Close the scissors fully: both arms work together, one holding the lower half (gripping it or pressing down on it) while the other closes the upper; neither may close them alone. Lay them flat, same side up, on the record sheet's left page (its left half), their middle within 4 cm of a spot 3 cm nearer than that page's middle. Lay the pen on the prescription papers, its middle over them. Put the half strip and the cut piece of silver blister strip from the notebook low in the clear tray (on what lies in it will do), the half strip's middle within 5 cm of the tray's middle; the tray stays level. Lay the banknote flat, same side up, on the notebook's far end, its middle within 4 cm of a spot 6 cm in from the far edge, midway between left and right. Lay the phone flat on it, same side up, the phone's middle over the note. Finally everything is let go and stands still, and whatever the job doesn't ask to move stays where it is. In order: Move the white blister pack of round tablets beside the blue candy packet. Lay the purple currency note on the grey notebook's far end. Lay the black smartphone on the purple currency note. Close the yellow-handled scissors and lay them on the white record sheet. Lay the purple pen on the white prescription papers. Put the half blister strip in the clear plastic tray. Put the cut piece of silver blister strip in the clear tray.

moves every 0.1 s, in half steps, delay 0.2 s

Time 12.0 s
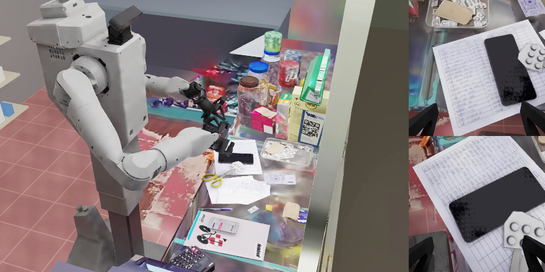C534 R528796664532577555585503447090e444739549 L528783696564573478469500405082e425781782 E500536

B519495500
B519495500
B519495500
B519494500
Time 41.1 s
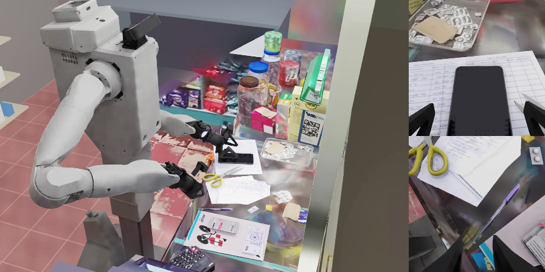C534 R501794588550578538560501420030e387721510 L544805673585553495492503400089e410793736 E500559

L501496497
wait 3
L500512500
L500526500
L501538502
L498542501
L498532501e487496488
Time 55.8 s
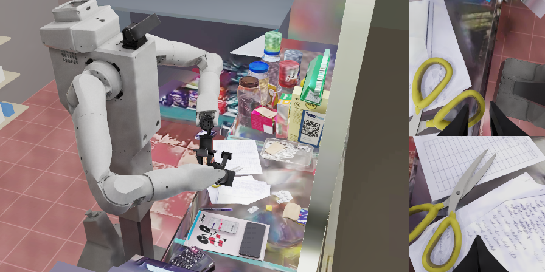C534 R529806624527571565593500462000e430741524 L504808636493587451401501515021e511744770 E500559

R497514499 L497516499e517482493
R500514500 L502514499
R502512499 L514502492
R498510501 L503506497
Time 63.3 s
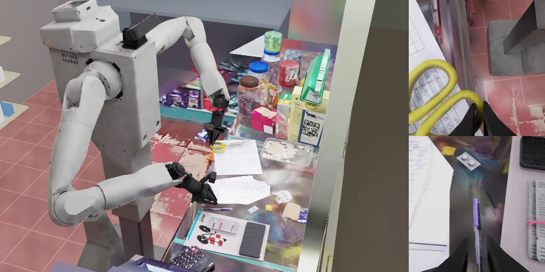C534 R517807588575565493491500400019e388758529 L514813697479587456410500544008e486709805 E500559

R504498494e493510509 L500496496498502501513
R503498497 L500494496497500499510
L500494496
R504496494 L499494498
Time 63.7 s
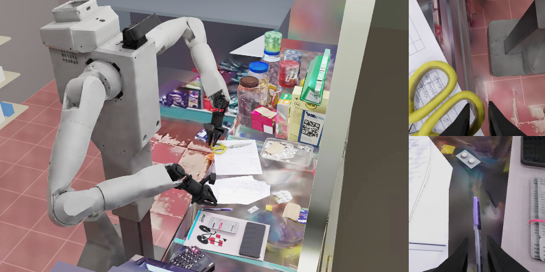C534 R517808588575565493490501400019e387760530 L514814697479587456410500544019e487710805 E500559

R504496494 L499496498
R505496496
R504494498
R502494499
R501496497
R501496497
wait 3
R501502497500496500500 L502486499
R501504497500490500500 L506476498
R501518497500490500500 L510458498
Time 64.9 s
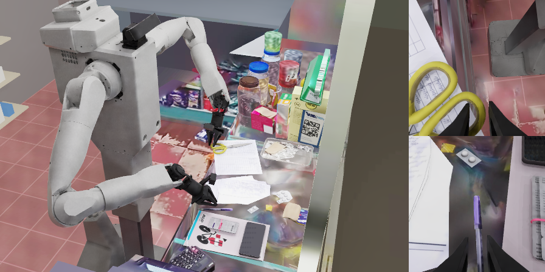C534 R517808588576565493491501400019e387760530 L514814696479587456410501545019e487709805 E500559

R498530490 L513446499
R496530495 L518438508
R496522502 L519438514
R498516505e492510512 L515442522
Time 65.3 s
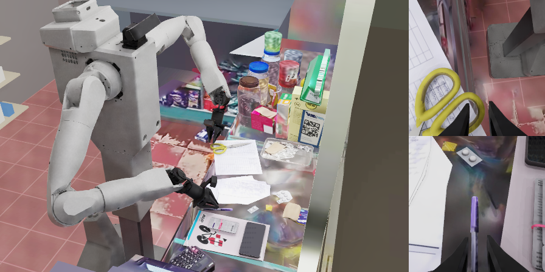C534 R518811586576565496495500400019e387759529 L514807695477586455411500546019e485707806 E500559

R498514505e492512512 L515444522
R494512507 L511456517
R495506504 L509468511
R499500503500498500495 L505482507
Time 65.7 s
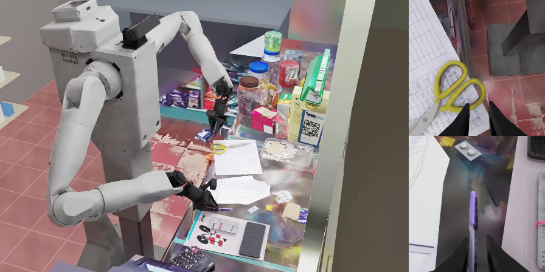C534 R518814586576564496495500400019e386760531 L517796699478587455411500545019e481703809 E500559

R499500503500498500495 L503492501
R498500501500500500491 L500494500
R498500501500500500493 L500494500
R498500501500500500495 L500496500
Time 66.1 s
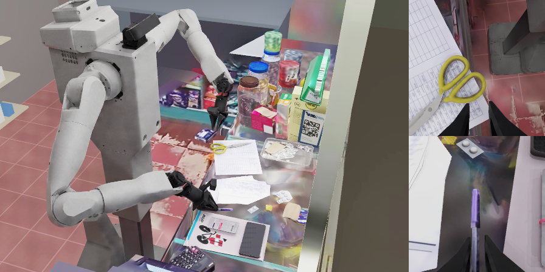C534 R518814587576564497496500400013e386761531 L518794701478587456410500544019e479701810 E500559

R498498501500500500495 L502496499
R498498501500500500495 L502496499
R498498501500500500495
R500488500500500500505
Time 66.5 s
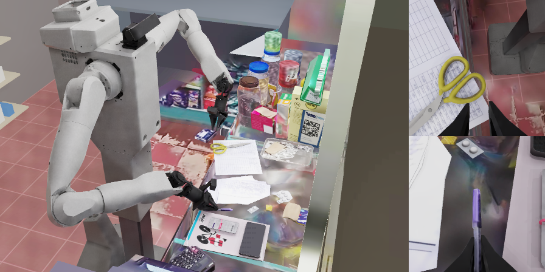C534 R518814587576564497496500400007e386761531 L518793701478587456410500545019e479701810 E500559

R500480500
R501472502
R500470500
R500472500
R501476497
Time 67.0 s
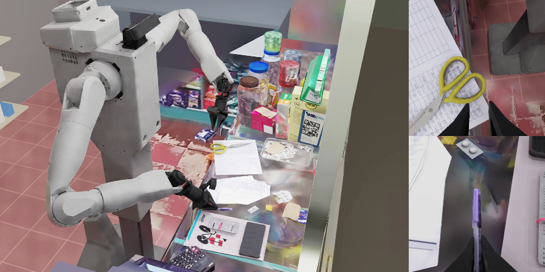C534 R518812587576565497496500400007e386760530 L518793700478587456410500545019e479701810 E500559

R502478499e495502504
R504478498e494504507
R501480502
R495486509
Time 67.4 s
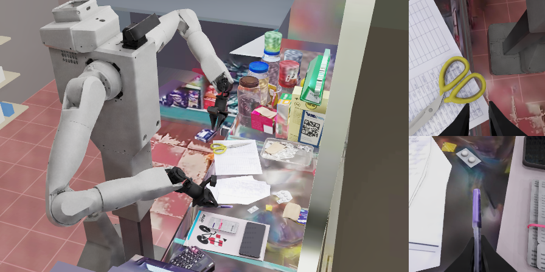C534 R519807584576564495494499400007e385760530 L518793700478587456410500545019e479701810 E500559

R498488505
R501494502
R502496499
R501496502
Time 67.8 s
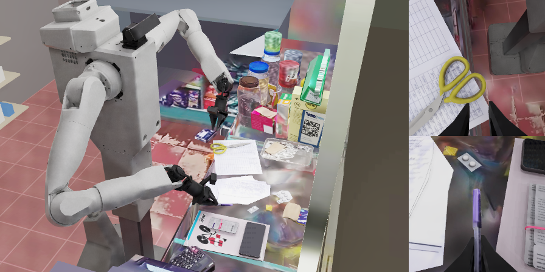C534 R518807586576565496495500400007e385760530 L518793700478587456410500545019e479701810 E500559

R501494502
R500496500
R500496500
R500496500
R500496500
R501496502
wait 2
R508494510
R517490521500498500500
R533484543502494499500
R543480554502494499500
R548482558502494499500e547548546
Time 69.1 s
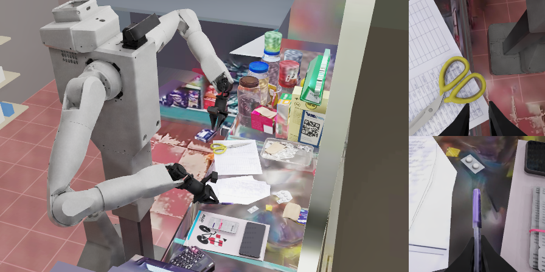C534 R520805589576565497496500400007e387762532 L518793700478587456410500545019e479701810 E500559

R548486560502494499500e546550550
R546494561502494499500
R543500563500492500500
R547502557500494500500
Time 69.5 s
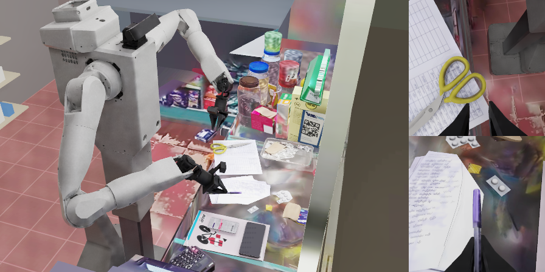C534 R528802600576565501501501400007e396770539 L518793700478587456410500545019e479701810 E500559

R550502553499494498500e550532549
R531504535e529522534
R522510534
R523518530500498500500
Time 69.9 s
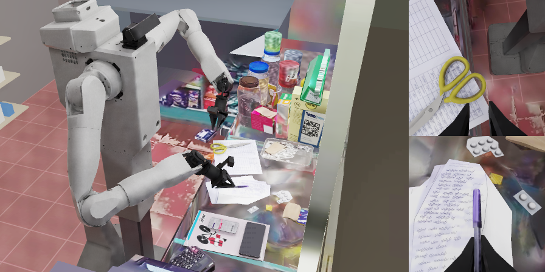C534 R537803610576564504505500400007e405776547 L518793700478587456410500545019e479701810 E500559

R525520531500496500500
R518516523
R509518507
R503520501
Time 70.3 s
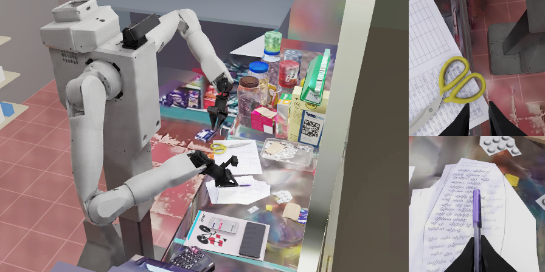C534 R541807616576565506507501400007e409779551 L518793701478587456410500545019e479701810 E500559

R501522497
R501516502
R501510502
R500510500
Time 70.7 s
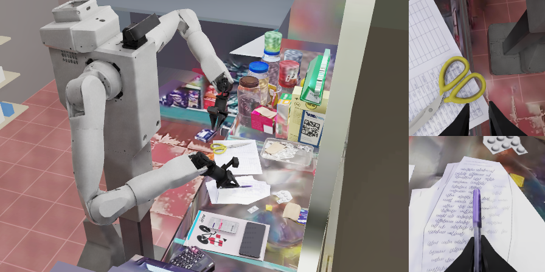C534 R542810617576565506507501400007e410780552 L518793701478587456410500545019e479701810 E500559

R500512500
R500516500
R498512501498500501515
R498506501498500501515
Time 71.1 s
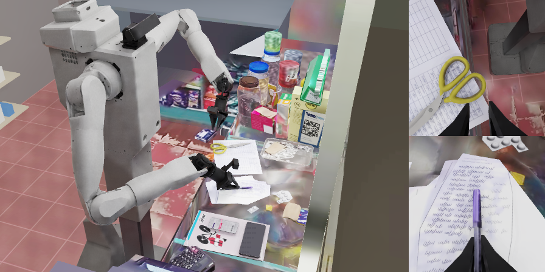C534 R542812616576565506507501400007e410780552 L518793701478587456410500545019e479701810 E500559

R501500502500500500510
hold
hold
hold
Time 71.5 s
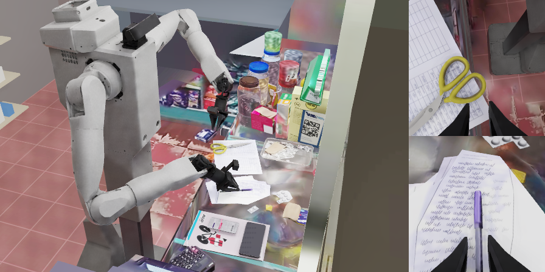C534 R542813616576565506507501400021e410780552 L518793701478587456410500545019e479701810 E500559

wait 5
R499484498
R498470496
R492460475501504502515
R489454457503506503515
R485464437503510503508
R479478433502512506500
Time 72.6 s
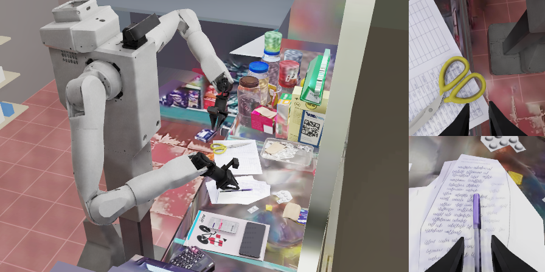C534 R541807613576565505505502400034e409779551 L518793701478587456410500545019e479701810 E500559

R475484434503510507500
R478484436505510507500
R479478433504510505500e468482479
R478480431504512505500
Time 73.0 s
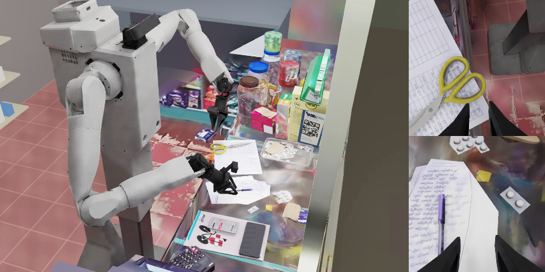C534 R538804600573568501497505400035e403776546 L518793700478587456410500545019e479701810 E500559

R476486436505510507500
R476486436505510507500
R479484433502510506500
R478484431502510506500
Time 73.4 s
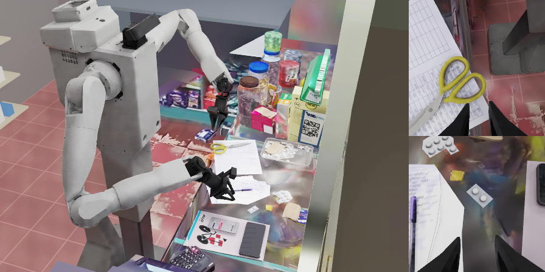C534 R534801587571571498488509401035e398772542 L518793700478587456410500545019e479701810 E500559

R477488434505510507500
R477488432504512505500
R478488431502512506500
R477488434505510507500e477458464
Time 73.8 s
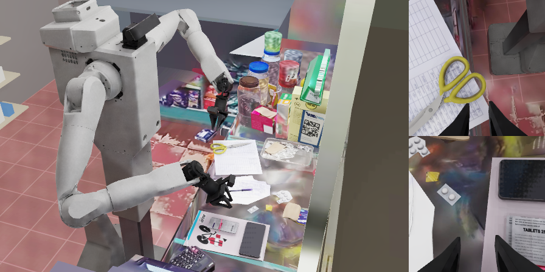C534 R530798573568573494480511403035e392768536 L518793700478587456410500545019e479701810 E500559

R480490435504510505500e479456463
R482490434502510504500
R489490453501508502500
R494508474
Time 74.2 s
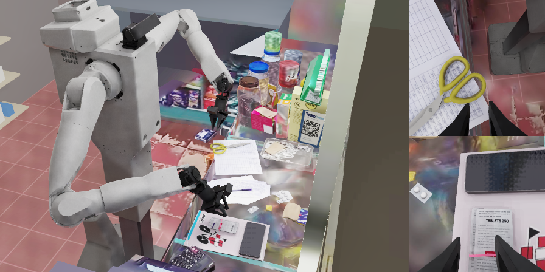C534 R526796561565576491473512404035e388762532 L518793700478587456410500545019e479701810 E500559

R494528490503502503500
R494530491
R496520491e498490494
R500512494e499488492
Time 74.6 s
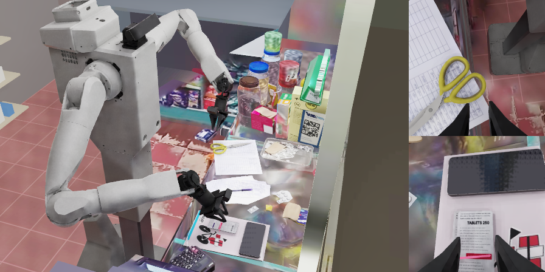C534 R525800557564577491471513405035e386760530 L518793700478587456410500545019e479701810 E500559

R498510496
R503504490
R502506495
R503508497
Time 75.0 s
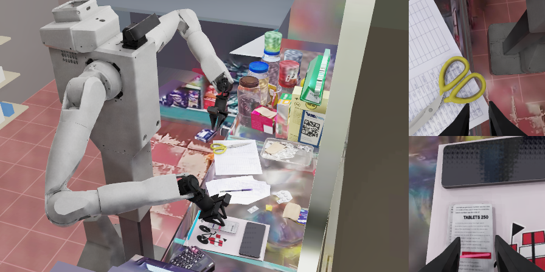C534 R525804557563577491471513405035e386760530 L518793700478587456410500545019e479701810 E500559

R502506499
hold
R502496499
R503494501
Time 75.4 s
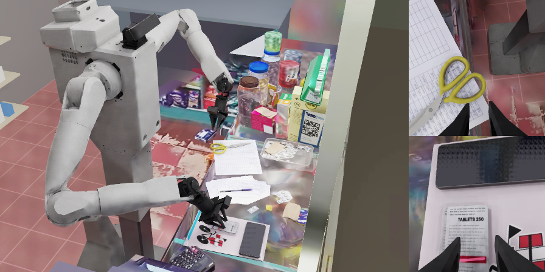C534 R525805556563577491471513405035e386760530 L518793700478587456410500545019e479701810 E500559

R502494499
R500496500
hold
hold
R500496500
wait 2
R501510502
R502520506
R500526504
R500524504
R498518501
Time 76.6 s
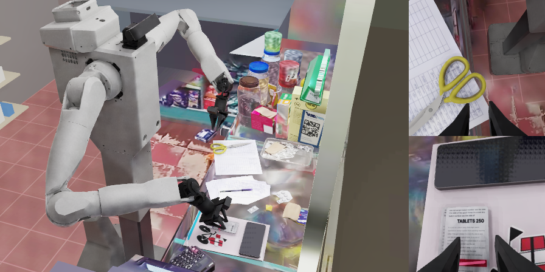C534 R525808557564576491471513405035e386761531 L518793700478587456410500545019e479701810 E500559

R500514500
R498510501
R498504501
R498500501500500500495
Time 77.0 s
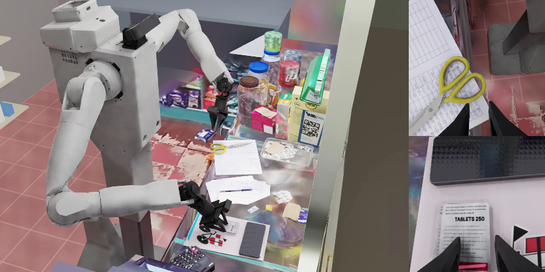C534 R525810556564576491471513405035e386761531 L518793700478587456410500545019e479701810 E500559

R500500500500500500495
R500500500500500500492
R498500501500500500492
R500500500500500500492
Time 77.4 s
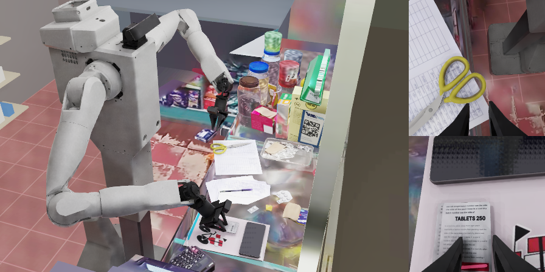C534 R525811557564576491471513405028e386762531 L518793700478587456410500545019e479701810 E500559

R500500500501500502492
R498500501501500502495
R500500500500500500495
R500490500500500500506
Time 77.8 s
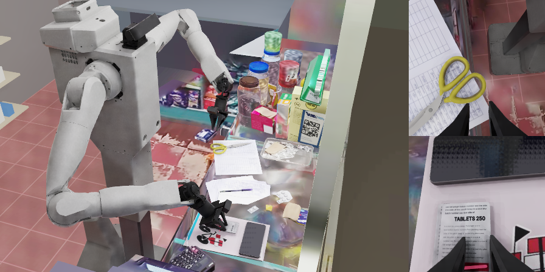C534 R525811557564576491471513405024e386762531 L518793700478587456410500545019e479701810 E500559

R498480501
R500464500
R499454498
R502454499
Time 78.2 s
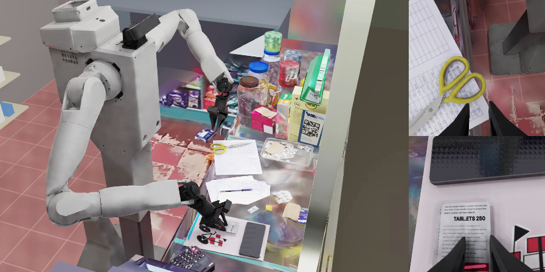C534 R525810557563577491470513406024e386761531 L518793700478587456410500545019e479701810 E500559

R504462498
R502478499
R501488502
R500490500
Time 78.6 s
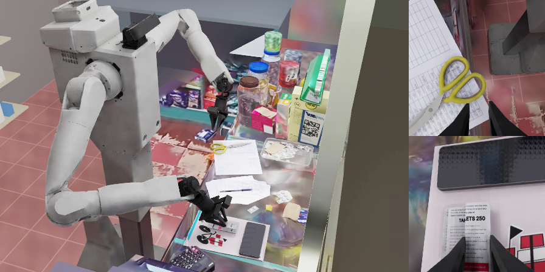C534 R525804557564577491470514406024e386760530 L518793700478587456410500545019e479701810 E500559

R500492500
R501492497
R501494497
R500496500
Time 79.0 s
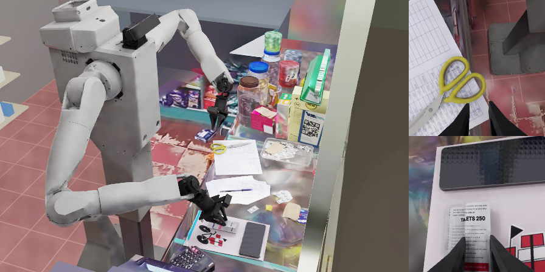C534 R525804557564577491470514405024e386760530 L518793700478587456410500545019e479701810 E500559

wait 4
R510496513500496500500
R517496526
R531494544500492500500
R536498563500490500500
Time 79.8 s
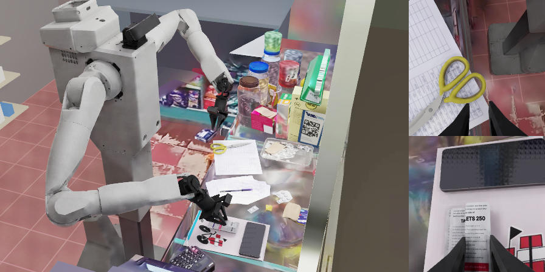C534 R526802557564577491471513405024e388761531 L518793700478587456410500545019e479701810 E500559

R542494567502488499500
R545492562499490498500
R546492559499490498500
R543492563499490498500e556510516
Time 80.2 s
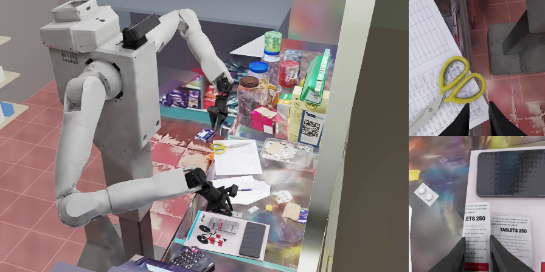C534 R533802570564577497479513403024e397766535 L518793700478587456410500545019e479701810 E500559

R543492564500490500500e558504511
R546488559499490498500
R548484554501490497500
R545488562501490497500
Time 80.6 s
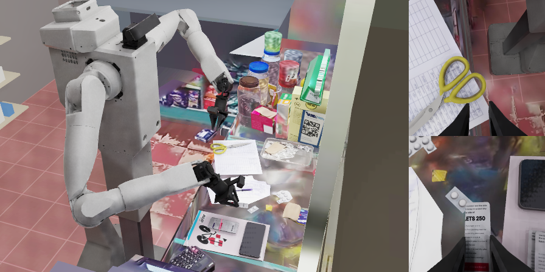C534 R541801583564577501486513402024e407769538 L518793700478587456410500545019e479701810 E500559

R540496566500488500500
R542496565500488500500e562494514
R543496564500490500500e564488509
R549484558501490497500
